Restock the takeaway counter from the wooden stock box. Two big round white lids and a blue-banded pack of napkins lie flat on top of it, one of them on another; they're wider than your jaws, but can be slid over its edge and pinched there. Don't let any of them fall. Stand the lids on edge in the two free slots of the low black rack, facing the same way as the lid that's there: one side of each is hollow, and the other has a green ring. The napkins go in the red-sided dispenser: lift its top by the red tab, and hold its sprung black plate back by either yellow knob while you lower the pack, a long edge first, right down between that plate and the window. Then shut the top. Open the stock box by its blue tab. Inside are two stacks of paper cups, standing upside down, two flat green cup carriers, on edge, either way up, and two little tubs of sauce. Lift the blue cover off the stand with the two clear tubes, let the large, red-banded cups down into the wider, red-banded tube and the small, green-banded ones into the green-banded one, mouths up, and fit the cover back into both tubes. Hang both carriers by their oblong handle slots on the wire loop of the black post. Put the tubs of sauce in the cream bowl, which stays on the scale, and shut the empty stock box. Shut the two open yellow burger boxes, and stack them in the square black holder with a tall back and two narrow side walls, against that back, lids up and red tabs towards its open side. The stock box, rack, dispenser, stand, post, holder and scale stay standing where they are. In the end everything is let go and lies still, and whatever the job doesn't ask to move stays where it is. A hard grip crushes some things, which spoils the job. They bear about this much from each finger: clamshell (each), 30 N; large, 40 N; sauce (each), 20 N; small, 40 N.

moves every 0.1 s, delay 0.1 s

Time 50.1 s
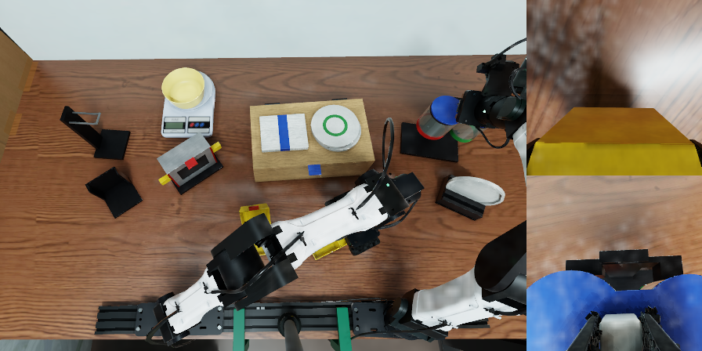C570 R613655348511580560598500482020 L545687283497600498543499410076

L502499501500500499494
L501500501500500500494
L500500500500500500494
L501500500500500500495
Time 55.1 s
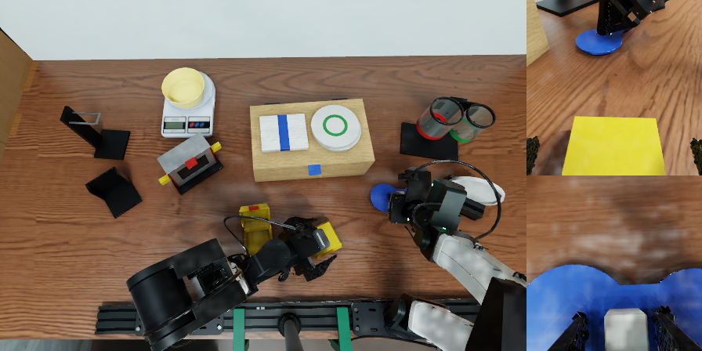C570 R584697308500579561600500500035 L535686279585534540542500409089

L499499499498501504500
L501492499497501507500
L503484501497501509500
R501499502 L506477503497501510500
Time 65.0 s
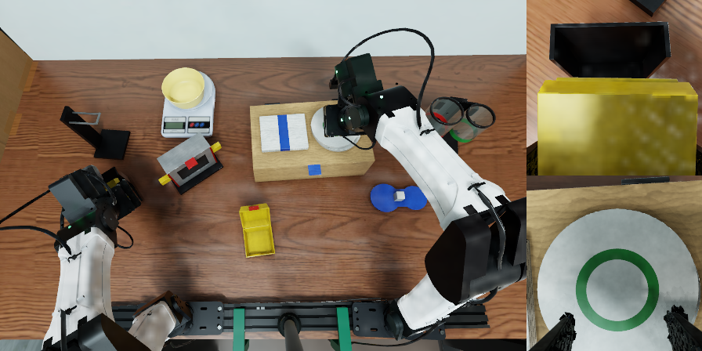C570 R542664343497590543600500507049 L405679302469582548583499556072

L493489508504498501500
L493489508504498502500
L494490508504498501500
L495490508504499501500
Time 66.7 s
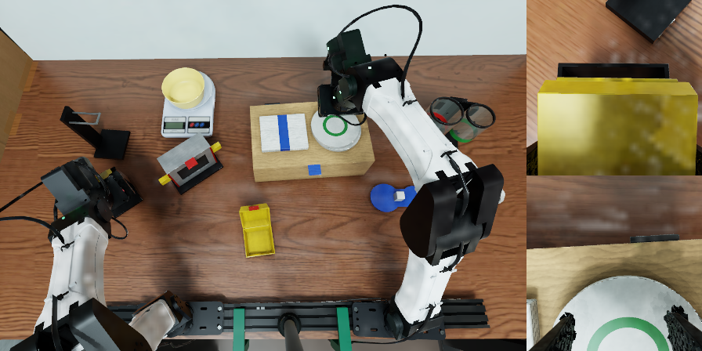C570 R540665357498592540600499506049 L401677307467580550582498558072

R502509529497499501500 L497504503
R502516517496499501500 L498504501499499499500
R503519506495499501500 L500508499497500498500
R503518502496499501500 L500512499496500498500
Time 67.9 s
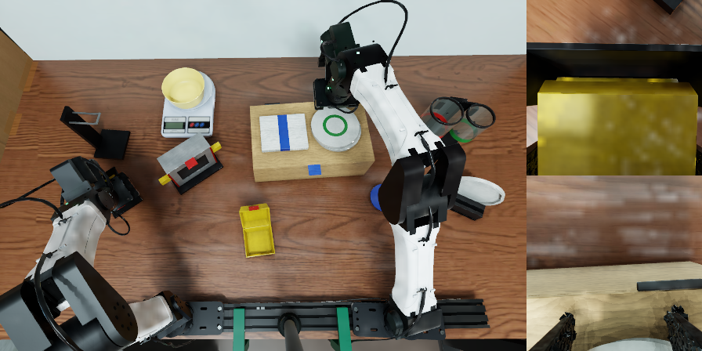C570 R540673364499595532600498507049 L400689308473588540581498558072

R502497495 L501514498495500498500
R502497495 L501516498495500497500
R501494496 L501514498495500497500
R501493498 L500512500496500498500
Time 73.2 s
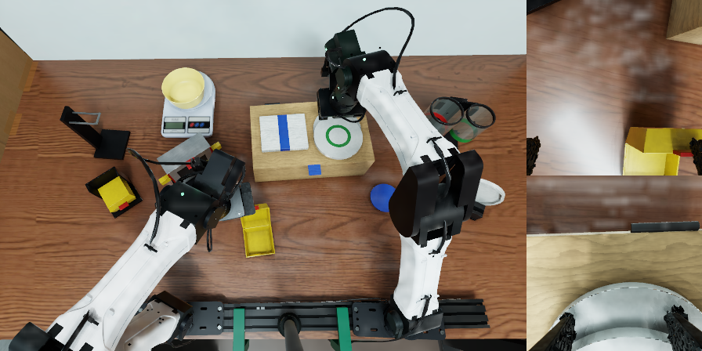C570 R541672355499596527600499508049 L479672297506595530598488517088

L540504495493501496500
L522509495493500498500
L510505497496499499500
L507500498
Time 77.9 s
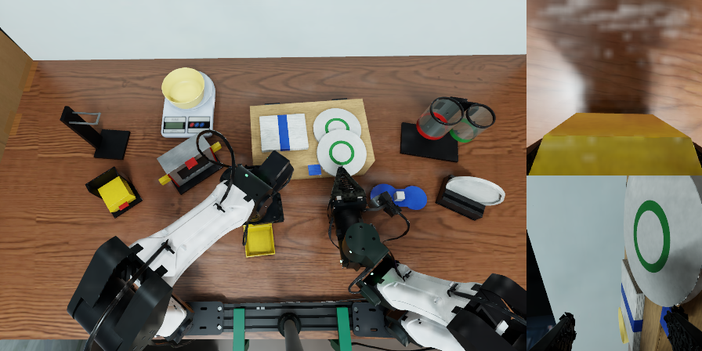C570 R540665311494513599505599488049 L492686292501600508599498513072

R511518496499509502500
R509510499499507500500
R507507499498505499500
R505505500499503498500
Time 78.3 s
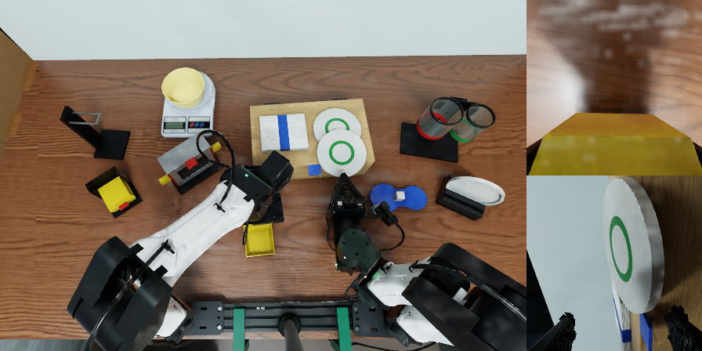C570 R542670310501513599499599487049 L492686292501600508599498512072

R504504500499503499500
R504503501
R503504501499502498500
R502504501
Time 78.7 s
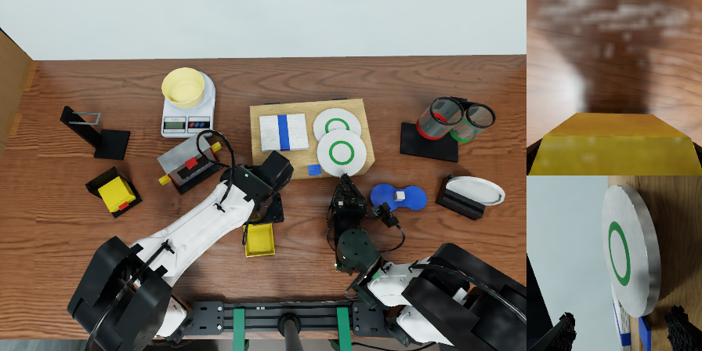C570 R542670309503513599499599487049 L492686292501600508599498512072

R501502501
hold
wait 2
L500499497504500501500
L500498496508501502500
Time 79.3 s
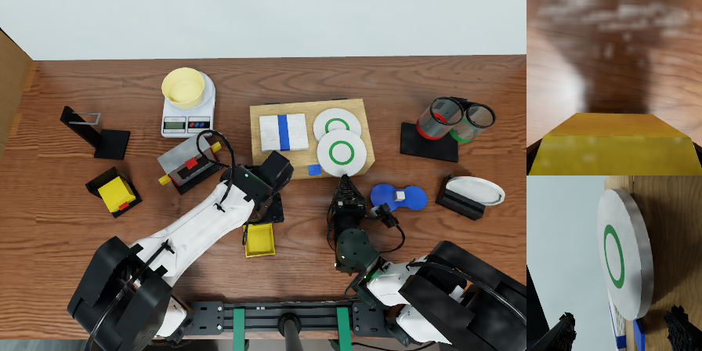C570 R543671309503514599500599486049 L492686292501600508599498512072

L500495493517501503500
L502492492524502504500
L501492494528500505500
L499493500530498506500
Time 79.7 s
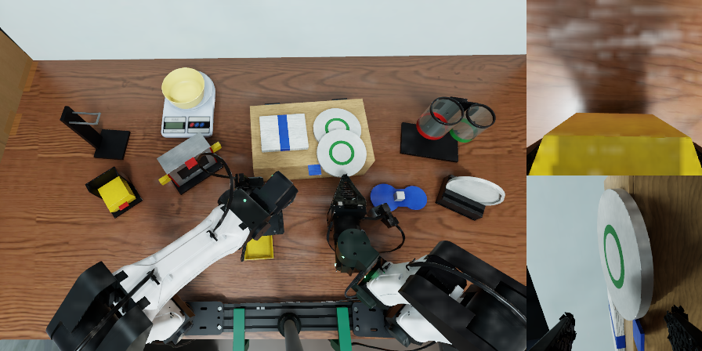C570 R543671309503514599500599486049 L493686288501597524600498507072

L497493506532496506500
L495493508533494506500
L495492511534493505500
L495490513535492504500
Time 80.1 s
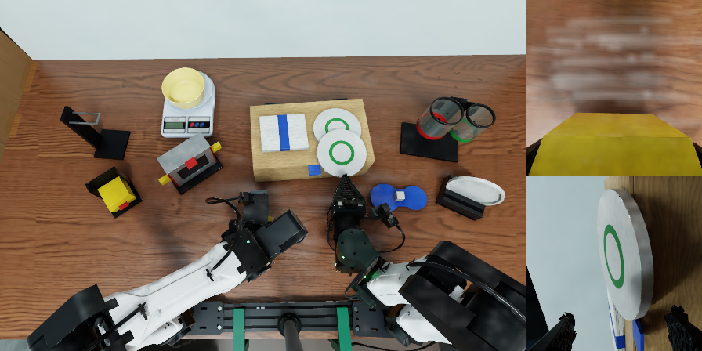C570 R543671309503514599500599486049 L494686287498585552600500504072

L495488515536492503500
L494486516536491503500
L493490513536492504500
L492495510536493506500
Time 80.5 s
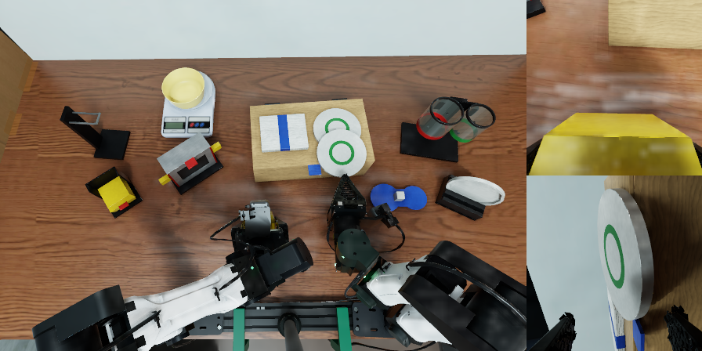C570 R543671309503514599500599486049 L495685290496563577600497507072

L492496507533494507500
L491497505531494509500
L491499502523495509500
L490500500516496510500
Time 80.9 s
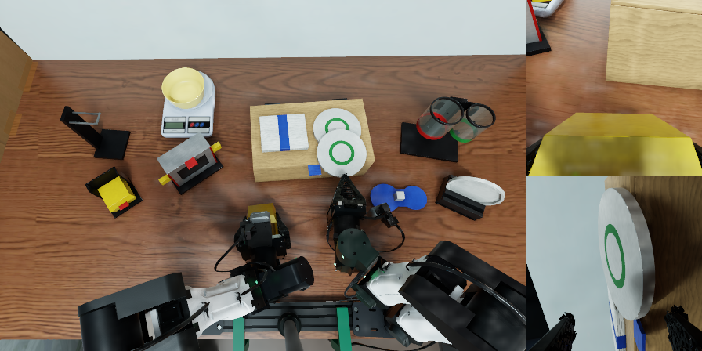C570 R543671309503514599500599486049 L495686293493536593599493510072

L492500500510497508500
L496500500507498506500
L498499499504499505500
L499499499503499504500
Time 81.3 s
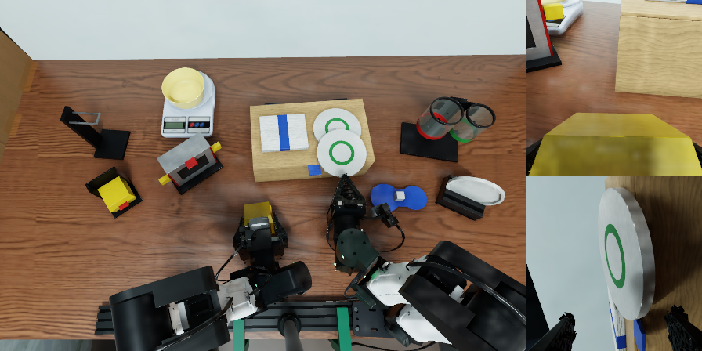C570 R543671310503514599500599486049 L493686293490527596599497512072

L500499499503499503518
L500499499503499503518
L500499498503499503510
L501498499
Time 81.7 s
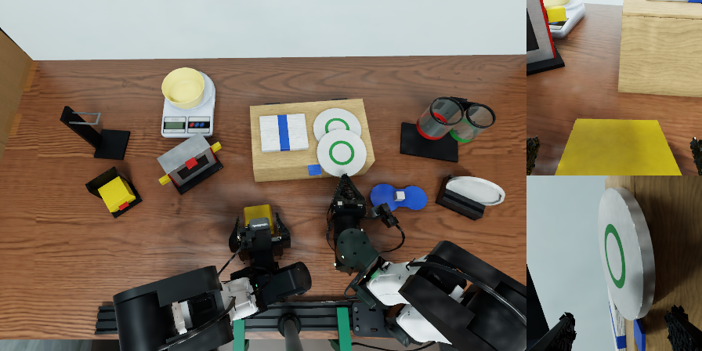C570 R543671310503514599500599486049 L492687293489526596599499512088

L502498500
L502499500
L502499500497500499500
L502499501494500498500
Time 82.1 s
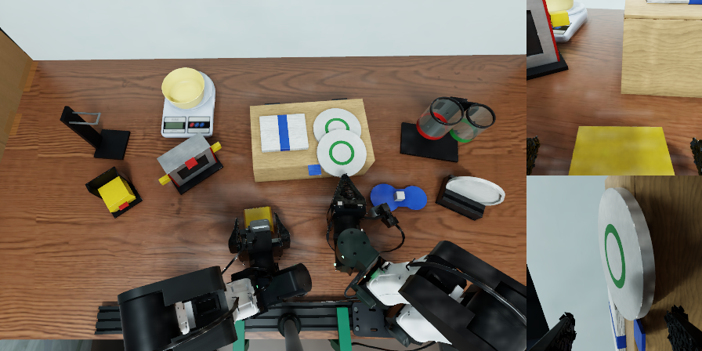C570 R543671310503514599500599486049 L492687293487524596599502513088

L504497499486500493500
L508495498479499488500
L512495497469498482500
L513498495462497479500
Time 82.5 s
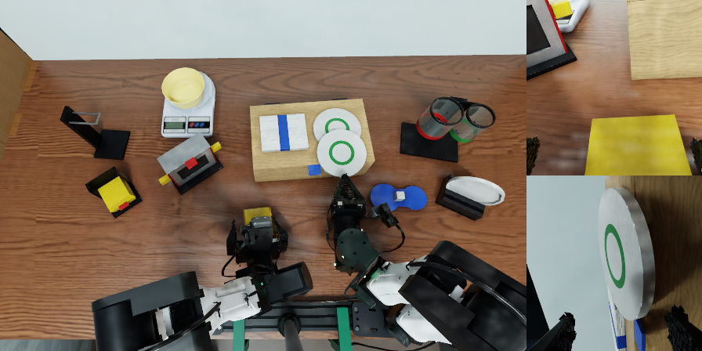C570 R543671310503514599500599486049 L490686291485538591599513511088

L514501492456497479500
L516504488453498480500
L517505487459500482500
L518504487466502484500
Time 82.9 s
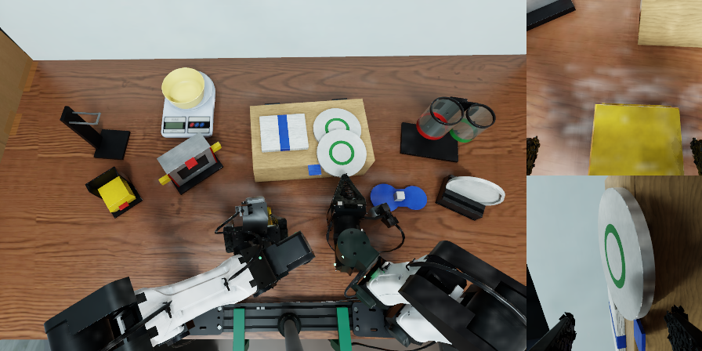C570 R543671310503514599500599486049 L490685290484573567599507515088

L515502489478503487500
L513499493488502490500
L509498495493502493500
L507496498496501494500
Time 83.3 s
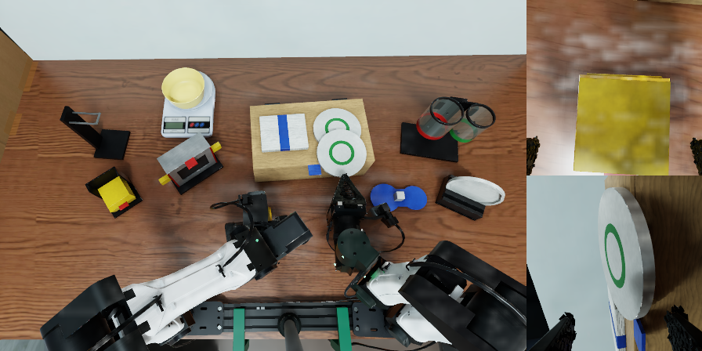C570 R542671310503514599500599486049 L492687287491586550599503513088

L506495500498500495500
L505494501499500495500
L504494501499500496500
L502495501
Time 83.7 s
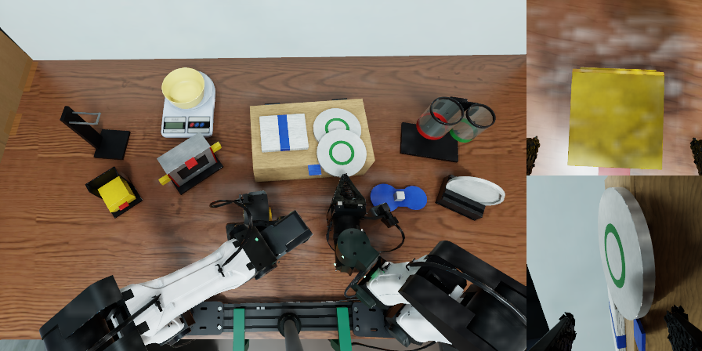C570 R542671310503514599500599486049 L493687287494588547599500513088

L502497501
hold
hold
hold
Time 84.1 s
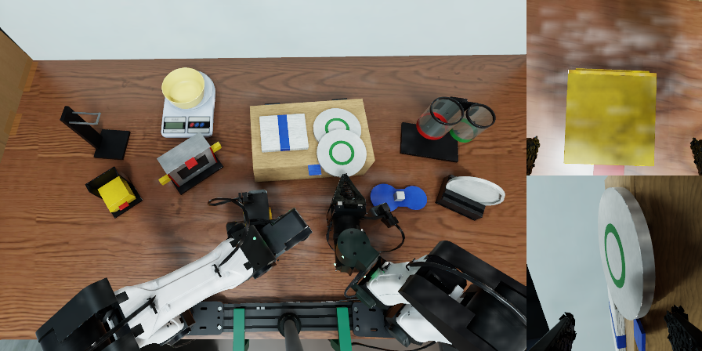C570 R542671310503514599500599486049 L494686287496588547599498513088

hold
L499502501
L498504501
L496510501497501500500
L495516501496502500500
L495522500495502501500
L493527496493503503500
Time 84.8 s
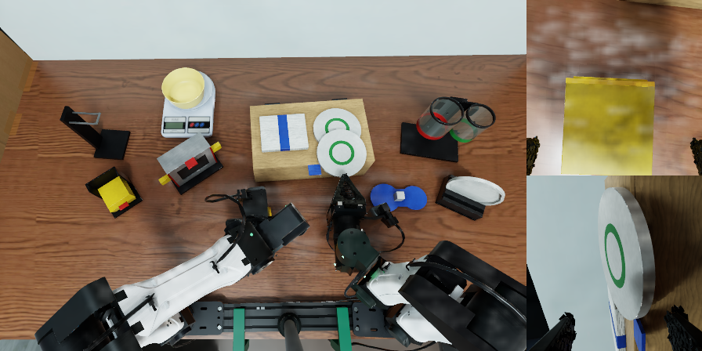C570 R542671310503514599500599486049 L494686289498588547599496513088

L492526494493503504500
L492525494494502504500
L494524495496502503500
L493524495496501503500
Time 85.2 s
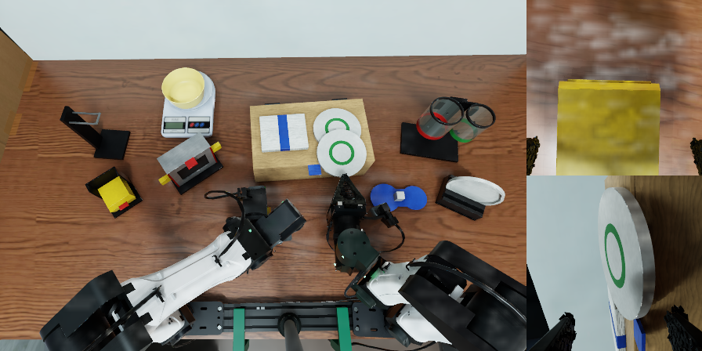C570 R542671310503514599500599486049 L494690290499590544599495511088

L492522493496501504500
L492521494496501504500
L493522495496500504500
L493522494496500504500
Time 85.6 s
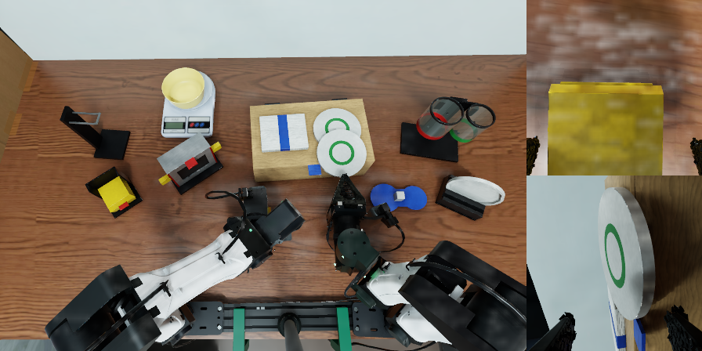C570 R542671310503514599500599486049 L494692291500590544599495510088

L492521493496500504500
L492518493497500504500
L492517493497500504500
L492516494497500504500
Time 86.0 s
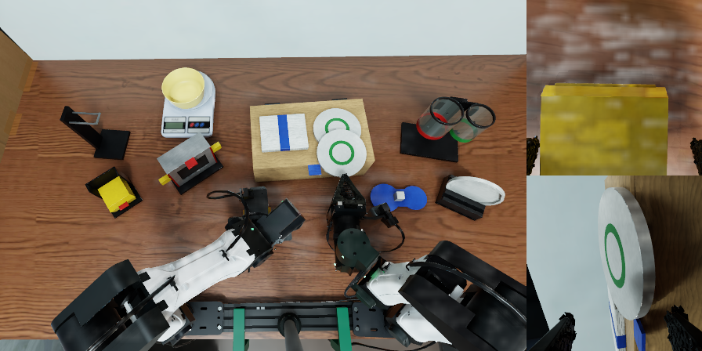C570 R542671310503514599500599486049 L495694291499590543599496510088

L492515494497500503495
L492514493497500503495
L492514493497500503494
L494511494497500503494
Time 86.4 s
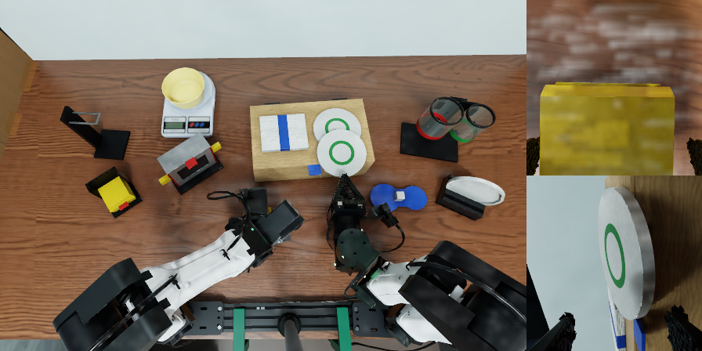C570 R542671310503514599500599486049 L494696290498591542599497511084

L497507497499500502494
L499503499500500501494
L499501499500500500494
L500500500500500500494
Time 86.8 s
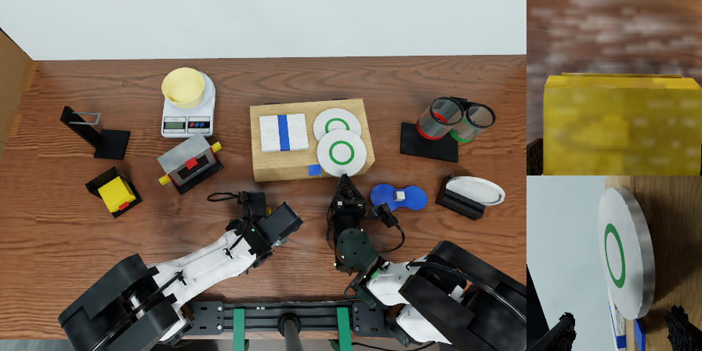C570 R542671310503514599500599486049 L493698289497591541599499511075

L500500500500500500494
L500500500500500500494
L500500500500500500495
L500500500500500500495
